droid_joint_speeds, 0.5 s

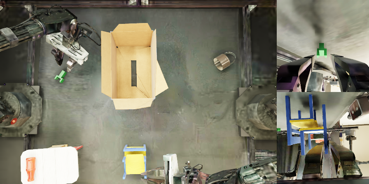R joints 39 11 33 80 -31 123, -214 -22 116, -4 85 -53, -100 -4 1, 7. L joints 46 17 23 -6 82 -8, 167 281 51, -46 31 -83, -54 -84 -1, 31. Camera -11 -10 848, 10 1 -99, 1 -100 -1

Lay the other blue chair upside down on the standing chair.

[-0.04, 0.02, 0.04, -0.11, 0.02, 0.11, 1.00, 0.00, 0.00, 0.00, 0.00, 0.00, 0.00, 0.38]
